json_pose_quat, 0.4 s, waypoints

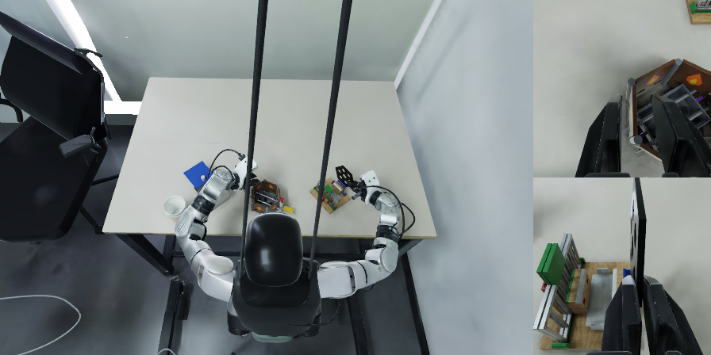R 371 -273 89, 74 53 -42, 58 -81 0, 3. L 376 55 105, 43 -63 -65, -82 -57 2, 20. Camera -163 33 1019, 51 -1 -86, 1 -100 2
{"right": {"position": [0.371, -0.273, 0.089], "rotation": [0.165, -0.802, -0.259, -0.512], "gripper": 0.003}, "left": {"position": [0.376, 0.055, 0.105], "rotation": [0.198, 0.808, -0.416, 0.366], "gripper": 0.020}}

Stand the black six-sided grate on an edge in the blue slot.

{"right": {"position": [0.371, -0.272, 0.081], "rotation": [0.167, -0.803, -0.260, -0.510], "gripper": 0.000}, "left": {"rotation": [0.199, 0.808, -0.417, 0.366]}}
